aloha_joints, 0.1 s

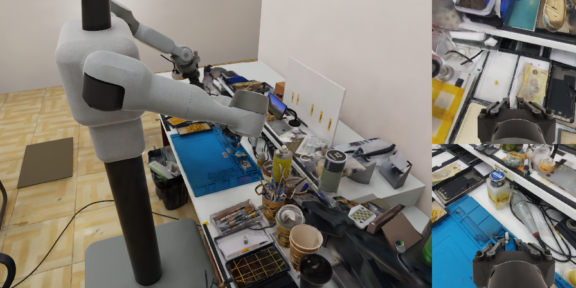R joints 9 75 -81 87 102 -21 35, 490 159 56, 40 41 -82, 72 -69 0, 20. L joints -14 -9 78 -82 -107 31 -16, 459 579 81, 41 12 -91, 28 -96 0, 15. Camera 21 -927 852, 26 78 -57, 95 -32 -1
[-0.246, -0.153, 1.361, -1.423, -1.875, 0.535, -0.285, 0.17, 0.165, 1.312, -1.407, 1.526, 1.784, -0.362, 0.614, 0.23]

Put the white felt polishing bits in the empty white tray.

[-0.246, -0.153, 1.361, -1.423, -1.875, 0.535, -0.285, 0.18, 0.163, 1.332, -1.400, 1.500, 1.792, -0.368, 0.609, 0.24]
